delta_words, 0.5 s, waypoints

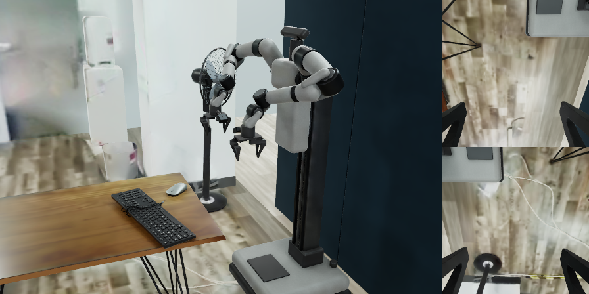R -26 637 1958, 1 100 0, -92 1 -38, 89. L 111 637 1633, 1 100 1, 92 -1 38, 89. Base. Camera 822, 0 34 94, 100 0 0

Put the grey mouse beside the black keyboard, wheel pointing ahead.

B519495500
